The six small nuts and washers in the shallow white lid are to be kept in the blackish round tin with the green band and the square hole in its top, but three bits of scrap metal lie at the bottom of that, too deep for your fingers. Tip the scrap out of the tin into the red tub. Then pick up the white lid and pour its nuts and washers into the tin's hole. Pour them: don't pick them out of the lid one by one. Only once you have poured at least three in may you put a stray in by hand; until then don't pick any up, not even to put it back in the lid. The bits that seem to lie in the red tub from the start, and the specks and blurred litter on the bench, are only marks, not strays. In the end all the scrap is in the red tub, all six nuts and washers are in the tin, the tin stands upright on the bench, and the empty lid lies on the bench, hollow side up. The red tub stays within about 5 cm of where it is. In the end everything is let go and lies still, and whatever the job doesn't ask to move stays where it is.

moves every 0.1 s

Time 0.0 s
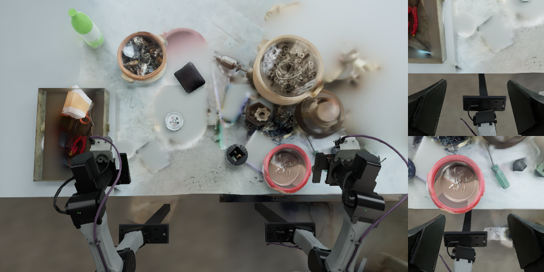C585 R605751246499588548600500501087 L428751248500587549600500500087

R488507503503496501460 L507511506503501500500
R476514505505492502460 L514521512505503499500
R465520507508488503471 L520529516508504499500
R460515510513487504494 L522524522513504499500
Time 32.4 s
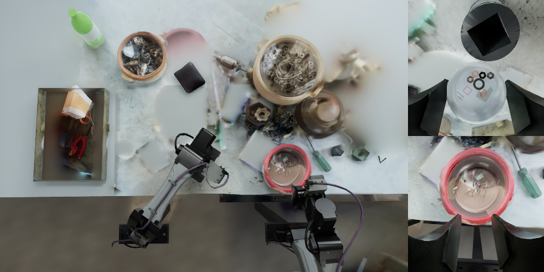C585 R589776229494567574600501507042 L495793256519598491444504418080

R501502498 L494505489495502504490
R501502498 L494505489495502504490
R500502498 L494505489495501504490
R500502498 L494504489495501504490
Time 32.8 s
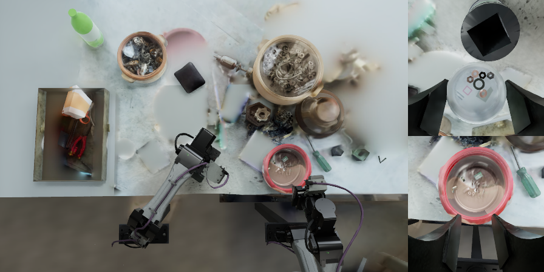C585 R589776229494567574600500507042 L495793256519598491443504418080

R500501499 L494504489495501504490
L494504489496501504490
L494504489496501504490
L494504489496501504490
L494504489495501504490
L494504489495501503490
L494504489495501503490
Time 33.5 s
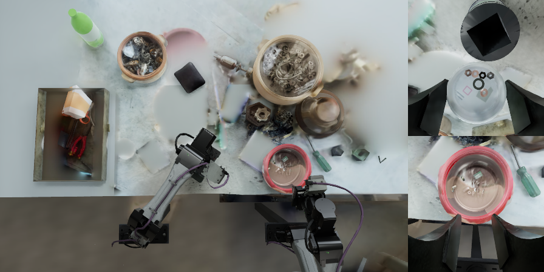C585 R589776229494568573600500507042 L495793256519598491443504418080

L494504489495501503490
L494504489495501503490
L494504489495501503490
L494504489495501503490
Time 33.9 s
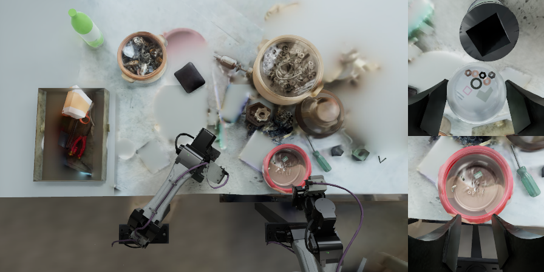C585 R589776229494568573600500507042 L495793256518598491443503418080

L495503490496501503490
L496501492497501502490
L498501495
L498500497
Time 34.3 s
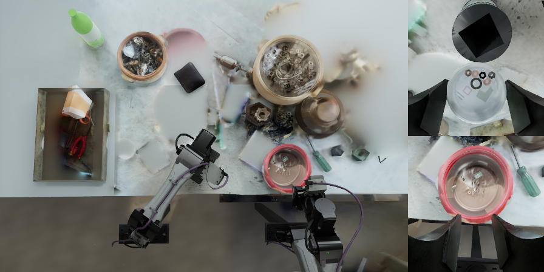C585 R589776229494568573600500507042 L494794254517598488443500418080

L499500497
L499500498
L501501497501503503490
L502503496502505506490
L504506495504508510490
L505508495505510513490
L503509497507510515490
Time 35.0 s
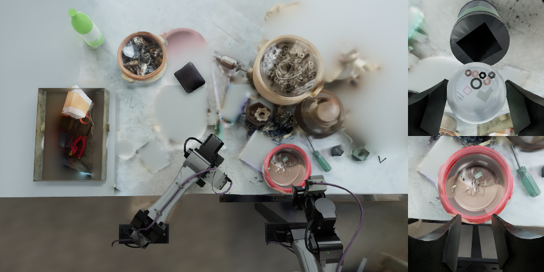C585 R589776229494568573600500507042 L497795252508599491435498424080

L500509499508510516490
L497506501510509517490
L497505503511508517490
L497504504512507518490
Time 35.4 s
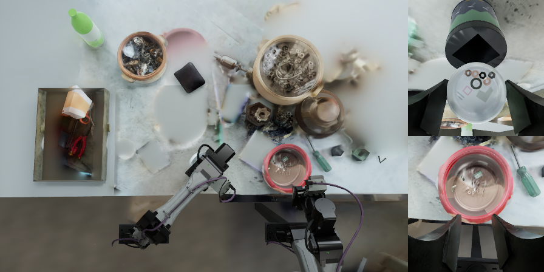C585 R589776229494568573600500507042 L499798250493600499428494431080

L497503504512506518490
L497501504514505518490
L496499503515503517490
L495498503516502517490
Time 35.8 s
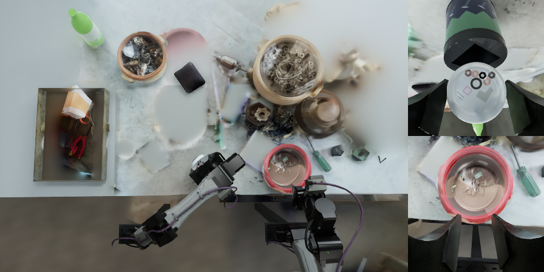C585 R589776229494568573600500507042 L500799249478597511423489438080

L496497504517501517490
L496497505518500516490
L496497505518500516490
L496496504519500515490
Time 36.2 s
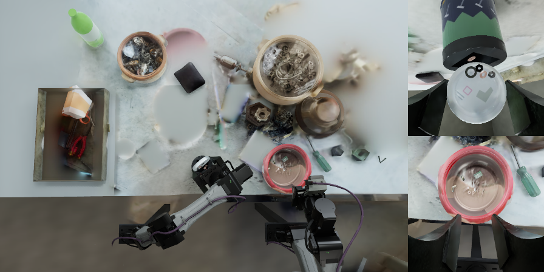C585 R589776229494568573600500507042 L501799248465590525422486440080

L497494504520501515490
L497494503522501515490
L498493503523502515490
L498492503525503515490
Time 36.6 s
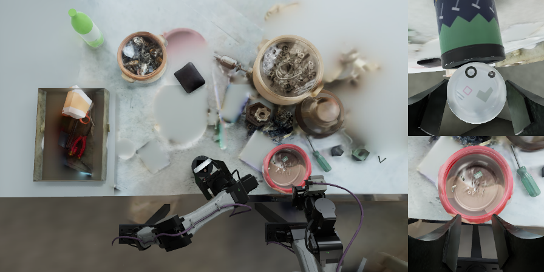C585 R589776229494568573600500507042 L502800246454579540421484441080

L499491504527504515490
L500490504529505514490
L502489504529506513490
L501489505523504508490
